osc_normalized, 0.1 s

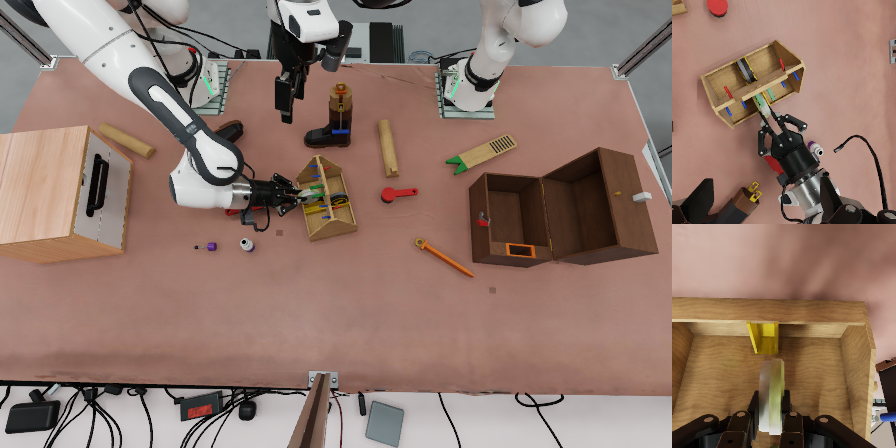R 463 -79 108, -23 79 -58, -96 -27 0, 21. L 402 -67 417, 26 -13 -96, 94 -20 28, 87. Camera 836 32 936, -32 -1 -95, -2 100 0

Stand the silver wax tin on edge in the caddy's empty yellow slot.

[-0.001, -0.001, -0.020, -0.009, -0.002, -0.001, 0.99, 0.000, 0.000, 0.000, 0.000, 0.000, 0.000, -0.95]
